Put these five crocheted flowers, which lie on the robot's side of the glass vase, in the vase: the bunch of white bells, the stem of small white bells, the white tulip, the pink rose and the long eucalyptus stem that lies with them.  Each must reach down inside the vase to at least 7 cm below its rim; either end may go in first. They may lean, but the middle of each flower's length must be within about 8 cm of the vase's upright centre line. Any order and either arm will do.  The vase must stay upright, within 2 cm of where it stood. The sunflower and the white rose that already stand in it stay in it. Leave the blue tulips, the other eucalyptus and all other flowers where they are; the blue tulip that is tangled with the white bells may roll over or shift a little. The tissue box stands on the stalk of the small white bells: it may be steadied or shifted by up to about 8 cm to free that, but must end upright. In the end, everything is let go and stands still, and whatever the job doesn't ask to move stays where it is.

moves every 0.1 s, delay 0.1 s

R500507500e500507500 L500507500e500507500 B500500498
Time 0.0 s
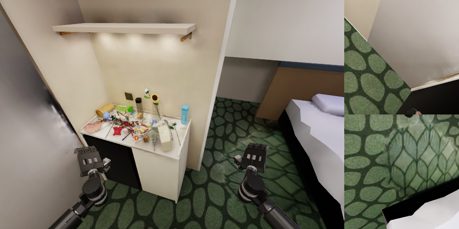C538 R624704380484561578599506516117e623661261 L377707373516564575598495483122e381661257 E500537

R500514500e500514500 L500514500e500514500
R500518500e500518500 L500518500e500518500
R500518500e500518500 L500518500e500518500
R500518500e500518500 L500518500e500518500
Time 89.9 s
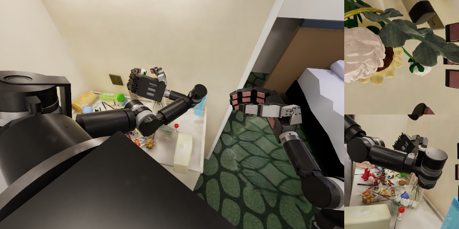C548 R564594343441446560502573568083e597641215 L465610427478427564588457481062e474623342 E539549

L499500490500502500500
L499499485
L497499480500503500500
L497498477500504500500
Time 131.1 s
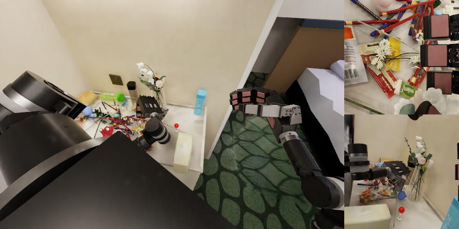C548 R564594343441446560502573568083e597641215 L464675401533569564592492461020e428655308 E539549

L512473484500497496500
L514467482501498498500
L515460483503499501500
L516454485506501504500
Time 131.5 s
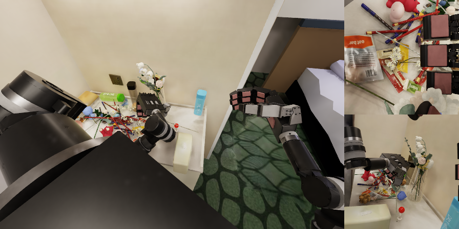C548 R564594343441446560502573568083e597641215 L470661393532568566593491464019e436654306 E539549

L516448489508503508500
L515445492509504510500
L514444498511506511500
L513443502512506513500
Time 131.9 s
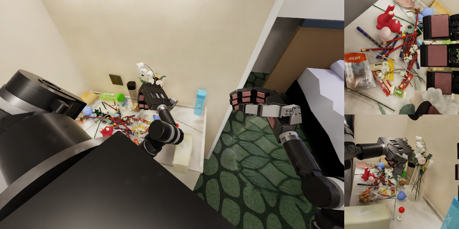C548 R564594343441446560502573568083e597641215 L476637390526563573590510458019e444652305 E539549

L510443507512506514500
L510444511512506515500e513494472
L508446514513506516500e518489442
L505451513511506517500
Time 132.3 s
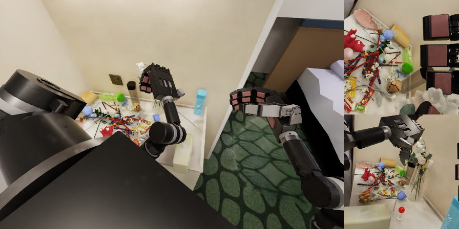C548 R564594343441446560502573568083e597641215 L480611395520552583580540455020e450649299 E539549

L505448514511505518500
L505447515511504517500e520483471
L503448515510503516500
L502447515511502516500
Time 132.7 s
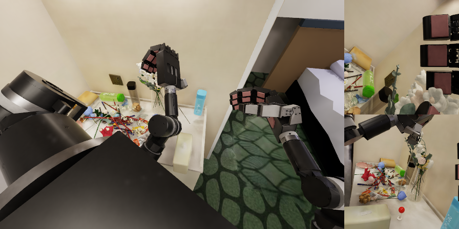C548 R564594343441446560502573568083e597641215 L483587401513542590562567460020e457643286 E539549

L503444515511501516500
L502442515511499516500e525484506
L501444516511499516500
L502446516511499516500
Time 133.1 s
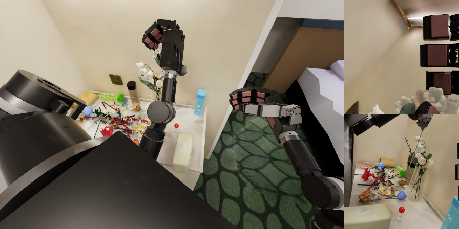C548 R564594343441446560502573568083e597641215 L484562408505528596542587473020e466638290 E539549

L500452519511499514500
L499455522511500514500
L498464524511500512500
L498469526511499511500
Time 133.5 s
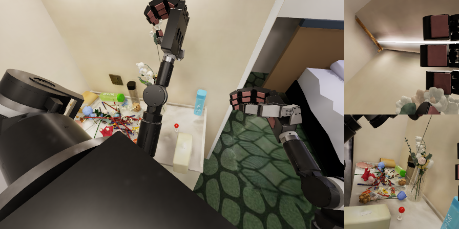C548 R564594343441446560502573568083e597641215 L485543417500512599522597488020e467637306 E539549

L498476523509499510500
L498483519508499508500e474508550
L499488514506499506500e476507539
L499491507504499504500
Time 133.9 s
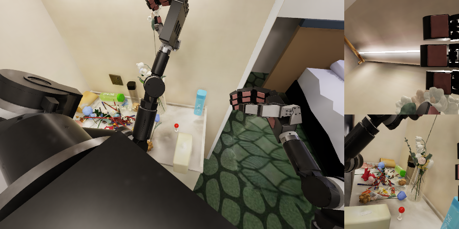C548 R564594343441446560502573568083e597641215 L484535426499501600510599500020e460640325 E539549

L499496504
hold
hold
hold
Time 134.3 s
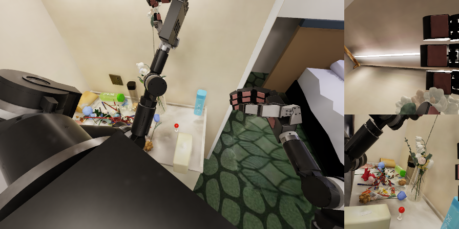C548 R564594343441446560502573568083e597641215 L484534427498499600509600501020e457641330 E539549

L499501501
L497502502499501499500
L493505504499502498500
L490507506499502497500
L490507507499502497500
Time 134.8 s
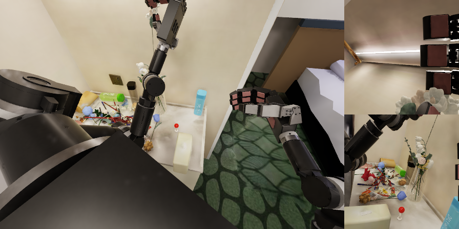C548 R564594343441446560502573568083e597641215 L482536428501500600512599500020e454642331 E539549

L489507507499502497500
L491510505
L494513503500501499500
L498515501
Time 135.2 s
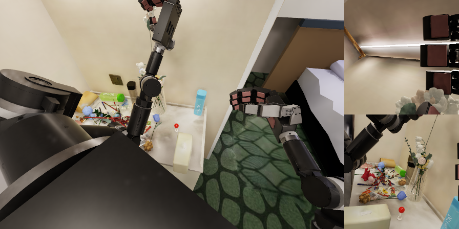C548 R564594343441446560502573568083e597641215 L478540431504501600516599499020e449644332 E539549

L499517499
L500518498
L501519498
L501518498e490506494
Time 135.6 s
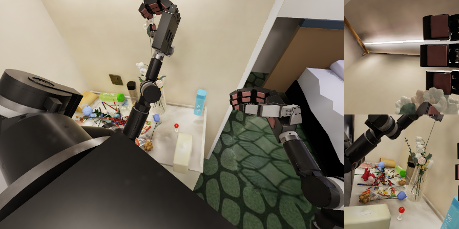C548 R564594343441446560502573568083e597641215 L478547430504501600516599499020e442647331 E539549

L501518498e491505494
L501517497
L501518498
L501517499
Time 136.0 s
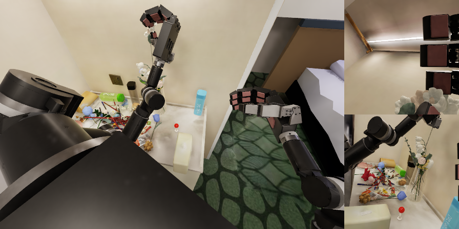C548 R564594343441446560502573568083e597641215 L478555429504501600516599499020e437650329 E539549

L500517499
L500512499
L501508499
L500504499
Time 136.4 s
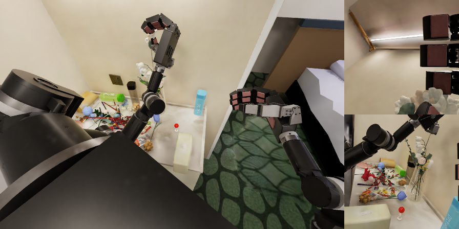C548 R564594343441446560502573568083e597641215 L478560428504501600516599499020e434651328 E539549

hold
hold
hold
L501500500500499500500
L502500500500498500500
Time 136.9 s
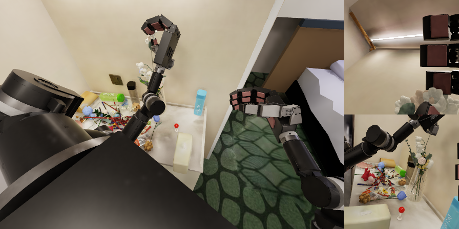C548 R564594343441446560502573568083e597641215 L478560428503501600515599499020e434651328 E539549

L503502499500497499500
L503504498501496499500
L503508498
L503511498500499500500
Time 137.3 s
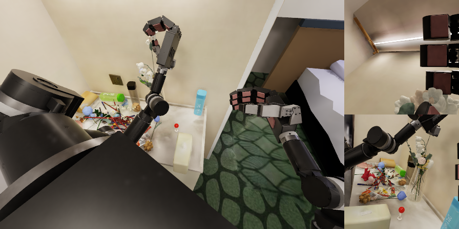C548 R564594343441446560502573568083e597641215 L479562428499500600517599500020e436651326 E539549

L502514498
L501515498
L500515498
L500514499e489503502
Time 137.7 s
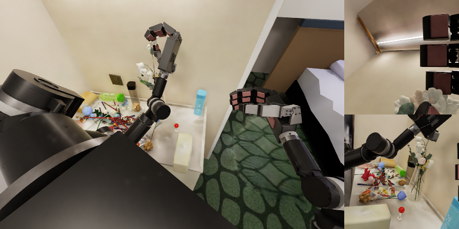C548 R564594343441446560502573568083e597641215 L479568427498500600517599500019e434652326 E539549

L501510499e491502503
L501506499
L500504500
hold
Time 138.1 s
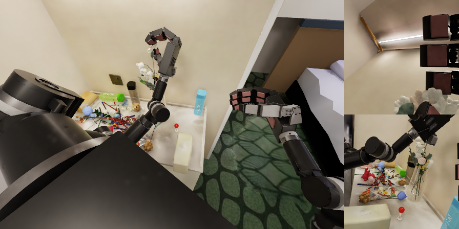C548 R564594343441446560502573568083e597641215 L479571427498500600516599500019e431652326 E539549

hold
hold
L501503499
L501507499
L501513498501500501500
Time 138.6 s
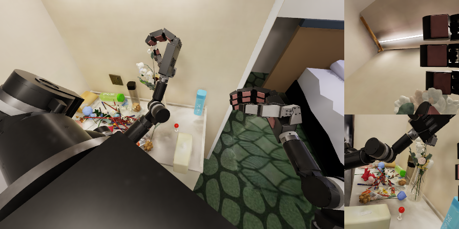C548 R564594343441446560502573568083e597641215 L480572426498500600517599500019e430652326 E539549

L502518497
L502521497
L502521497500500502500
L502519497
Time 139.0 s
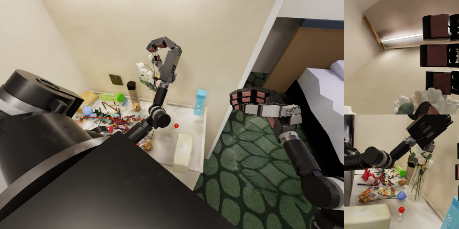C548 R564594343441446560502573568083e597641215 L480581425498499600515599501019e427653326 E539549

L501518498
L501517498
L501516498
L501515498501500501500
